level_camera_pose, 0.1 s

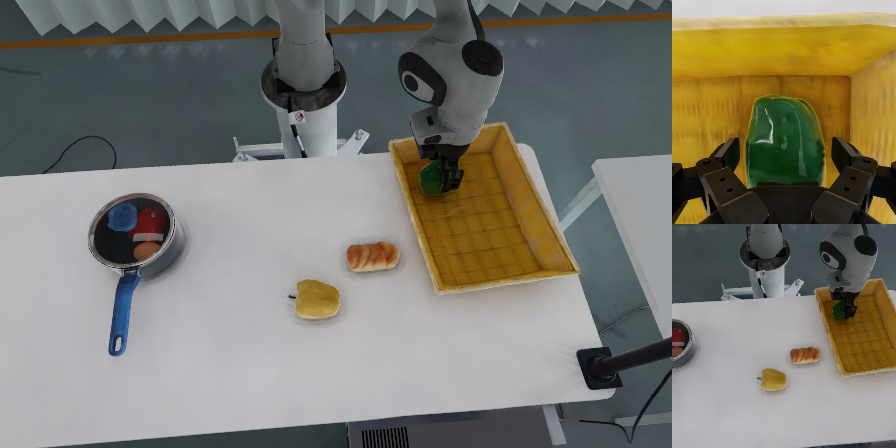R 231 821 554, 0 100 0, -16 -1 99, 80. Camera 882, 0 89 46, 100 0 0
R558705389500600500484499599080

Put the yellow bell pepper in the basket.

R558703389500600501484499599080
